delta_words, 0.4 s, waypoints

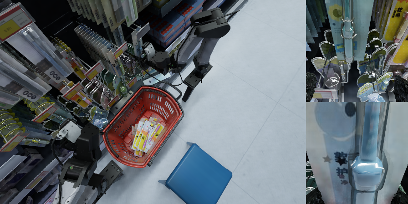R -79 689 555, -77 13 63, 63 -1 77, 60. L -333 634 128, -68 42 60, 67 0 75, 83. Camera 1239, 0 93 36, 100 0 0

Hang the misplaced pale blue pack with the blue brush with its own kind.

R left 7 down 1 near 3 tipnear 1 ccw 1 open 25 L right 0 tipaway 0 open 1
